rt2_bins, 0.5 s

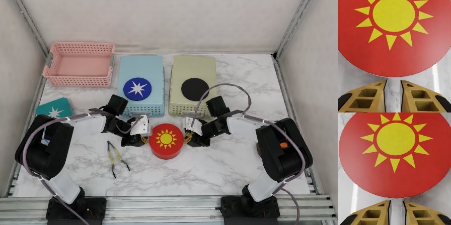R 248 -91 55, 0 70 -71, 100 -4 -4, 13. L 250 72 52, -3 -69 -72, -100 2 3, 13. Camera -170 -2 969, 51 -2 -86, -1 -100 1

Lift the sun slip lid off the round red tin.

0 151 179 140 133 119 124 221 138 173 134 125 124 121 222
